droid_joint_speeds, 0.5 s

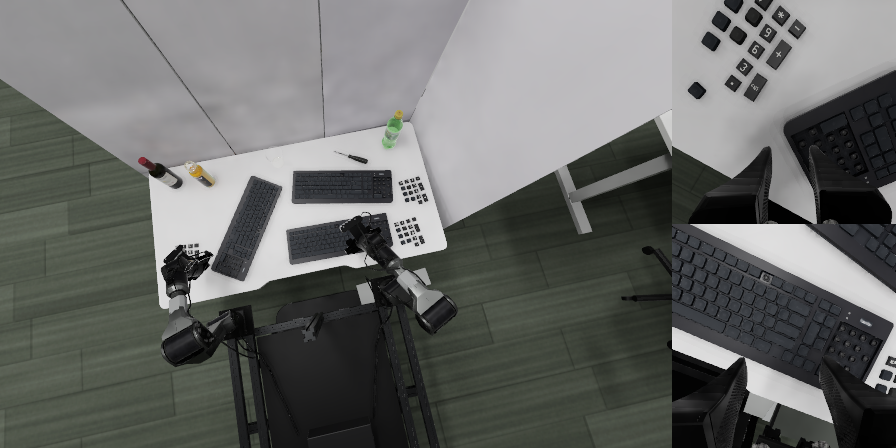R joints 27 68 -38 -4 52 5, 206 -214 140, 26 12 -96, 40 -91 0, 58. L joints 17 77 -39 0 49 -16, 214 379 103, 9 4 -100, 59 -81 1, 29. Camera 49 -102 1230, 20 -4 -98, -19 -98 0

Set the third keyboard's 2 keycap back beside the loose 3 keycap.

[0.00, 0.00, 0.00, 0.00, 0.00, 0.00, 0.40, 0.48, 0.37, -0.14, -0.03, -0.11, -0.18, 0.72]
